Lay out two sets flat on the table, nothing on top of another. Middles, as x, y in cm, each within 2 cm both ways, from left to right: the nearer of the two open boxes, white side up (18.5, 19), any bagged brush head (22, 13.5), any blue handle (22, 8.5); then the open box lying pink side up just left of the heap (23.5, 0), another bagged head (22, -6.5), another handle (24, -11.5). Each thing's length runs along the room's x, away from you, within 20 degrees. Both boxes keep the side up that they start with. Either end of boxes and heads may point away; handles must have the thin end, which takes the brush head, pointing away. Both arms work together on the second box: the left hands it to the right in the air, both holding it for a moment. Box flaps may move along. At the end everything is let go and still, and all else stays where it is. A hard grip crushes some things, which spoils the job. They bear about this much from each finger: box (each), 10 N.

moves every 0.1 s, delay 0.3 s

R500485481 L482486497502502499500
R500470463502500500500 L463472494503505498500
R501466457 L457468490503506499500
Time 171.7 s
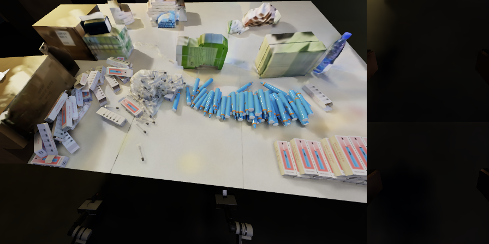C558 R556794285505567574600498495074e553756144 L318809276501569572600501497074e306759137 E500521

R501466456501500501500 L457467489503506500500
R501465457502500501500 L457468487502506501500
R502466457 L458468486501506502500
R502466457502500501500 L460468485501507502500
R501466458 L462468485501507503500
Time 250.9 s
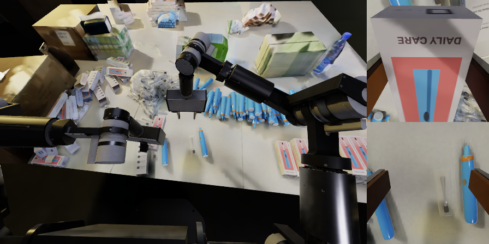C558 R495634339498599511600502496061e573577305 L458640312504598520401500516049e374551284 E500546

R487491508502501501500e486502503
R476482515502501502500e474506505
R467478518501502503500e461509505
R462478516499503503500e453511504
R462482510496503503500e448513502
R463491503493504503500e446515499
R466500495489504501500e445515495
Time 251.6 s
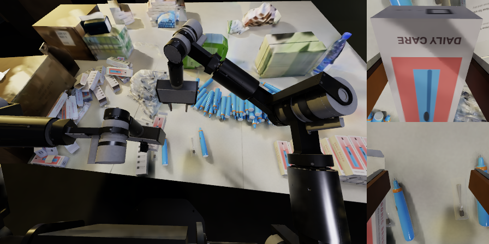C558 R484626346496599513600505493061e560579306 L458640312504598520401500516049e374551284 E500546

R470508486485503500500e447514492
R474514479484503499500e453513490
R480517476485502497500e461512490
R485515478488500497500e471509491
R491509485493500499500e485505495
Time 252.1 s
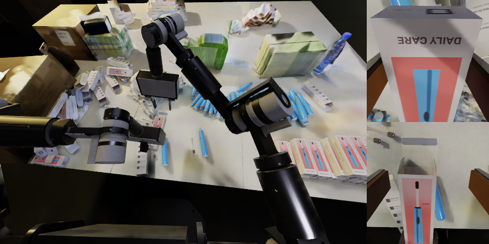C558 R467624344494600494599505485061e534586305 L458640312504598520401500516049e374551284 E500546

R497503494e496502499
hold
hold
hold
hold
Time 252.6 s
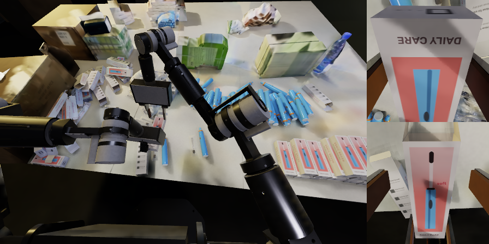C558 R462629337497598480599500484061e523591303 L458640312504598520401500516049e374551284 E500546

R500507499e502506503
R499522497e509523511
R500533494e514536516
R501528493e512531513
R501513496e505514505
R500503499
hold
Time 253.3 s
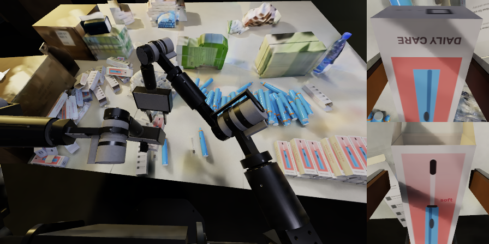C558 R462637335497598480599500483061e526598306 L458640312504598520401500516049e374551284 E500546

hold
hold
R500500500500500500491
R500500500500500500491
hold
hold
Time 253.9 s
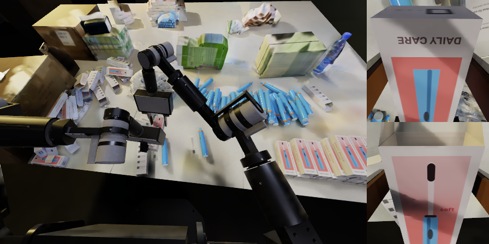C558 R462640334497598480599500483061e528602308 L458640312504598520401500516049e374551284 E500546

hold
hold
R500500500500500500493
R500500500500500500493
hold
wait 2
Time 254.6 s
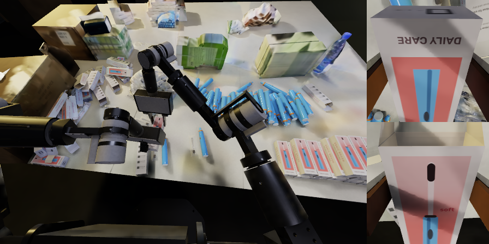C558 R462640334497598480599500483050e528602308 L458640312504598520401500516049e374551284 E500546

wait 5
L500500500500500500517
L500500500500500500517
L500500500500500500506
hold
hold
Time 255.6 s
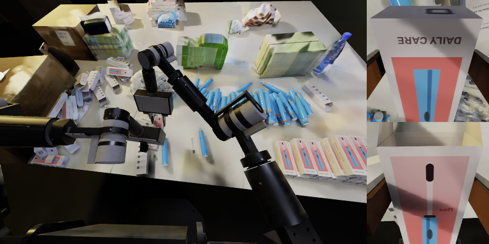C558 R462640334497598480599500483049e528602308 L458640312504598520401500516063e374551284 E500546

hold
L499485497
L499469494
L485464495
L471465498
L462465499
L458466498
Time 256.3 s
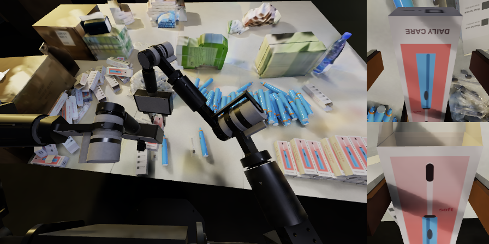C558 R462640334497598480599500483049e528602308 L456631310503598520401500516066e371549282 E500546

L461471498
L466475499
L482486500
L496497500
hold
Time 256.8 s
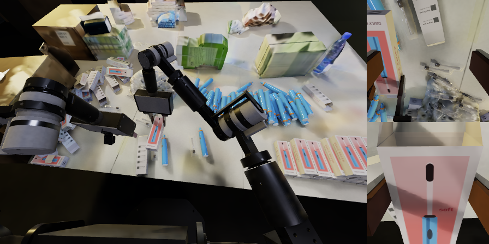C558 R462640334497598480599500483049e528602308 L436614310504598520401500516066e353542279 E500546

hold
hold
R502501501500499500500e503499501
R506504505502496501500e511498504
R511509508505493501500e523497507
R518515507505491501500e533495509
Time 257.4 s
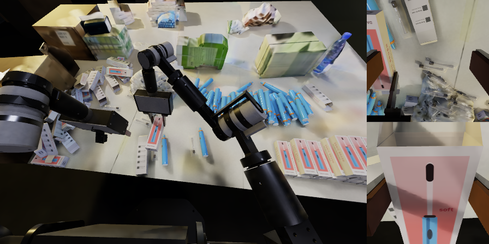C558 R462640334497598480599500483049e528602308 L433612310504598520401500516066e349541278 E500546

R525521503504489500500e540493509
R532527498501489498500e542492508
R536530492498491498500e541492505
R535529488496493498500e539493504
R531525488495495498500e529494501
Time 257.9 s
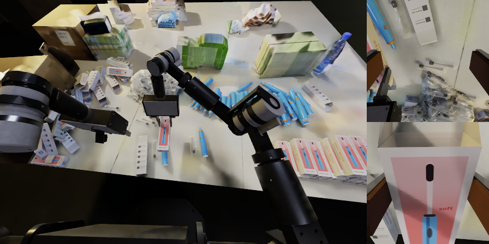C558 R470648336498599485600502500049e543600311 L433612310504598520401500516066e349541278 E500546

R520515492497497498500e518496500
R508505497e506498500
hold
hold
hold
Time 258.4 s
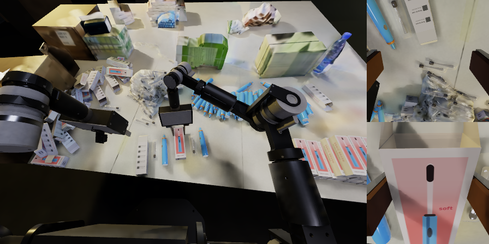C558 R484660331502598480600500509049e558597313 L433612310504598520401500516066e349541278 E500546

hold
R500505501
R500511501
R500513501
R500512501
R500510500
R501508500
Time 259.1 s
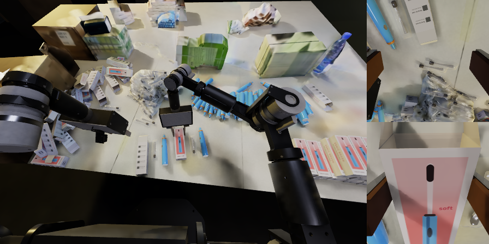C558 R484663331502598480600500510049e558598313 L433612310504598520401500516066e349541278 E500546

R501504500500500500513
R500501500500500500513
R500500500500500500505
hold
hold
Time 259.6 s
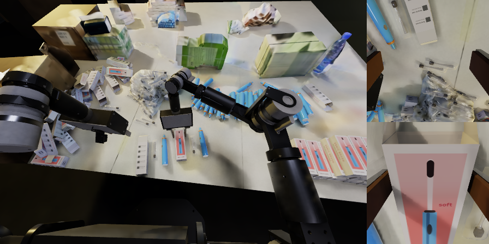C558 R484666331502598480599500510056e559600313 L433612310504598520401500516066e349541278 E500546

hold
R500486500
R500472500
R507464504
R516461507
R526462511
R534465514
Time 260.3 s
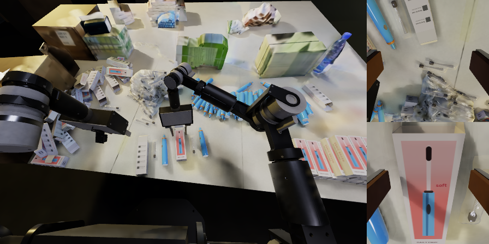C558 R485659331503598479599499510061e559596312 L433612310504598520401500516066e349541278 E500546

R521480509
R505495503
hold
hold
hold
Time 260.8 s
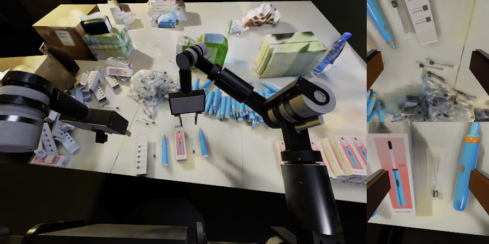C558 R497644336502598480600500510061e565588310 L434612310504598520401500516066e349541279 E500546

hold
hold
hold
hold
hold
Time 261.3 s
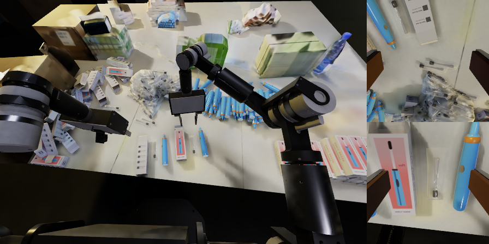C558 R497644336502598480600500510061e565588310 L434612310504598520401500516066e349541279 E500546

hold
hold
hold
hold
hold
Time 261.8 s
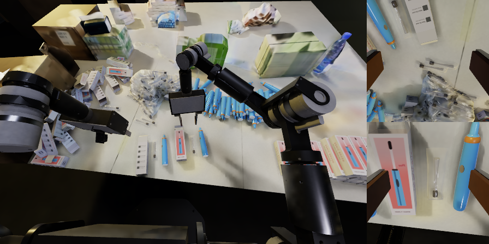C558 R497644336502598480600500510061e565588310 L434612310504598520401500516066e349541279 E500546

done
